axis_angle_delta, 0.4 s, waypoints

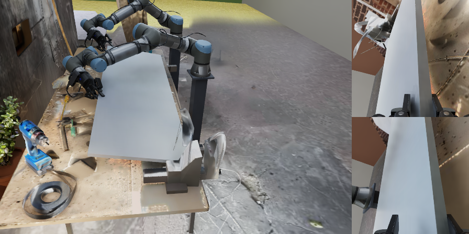R 632 64 91, -55 71 -44, 59 -5 -81, 59. L 712 821 79, -51 77 -37, 53 -5 -85, 28. Camera 681 2200 804, -23 -82 -53, -97 24 6

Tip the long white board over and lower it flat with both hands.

right position: 0.1 -0.2 -1.1; rotation: -0.94 0.32 -0.06 0.2; gripper: 5.9
left position: 0.2 -0.1 -1.0; rotation: 0.18 0.98 -0.01 1.2; gripper: 0.0
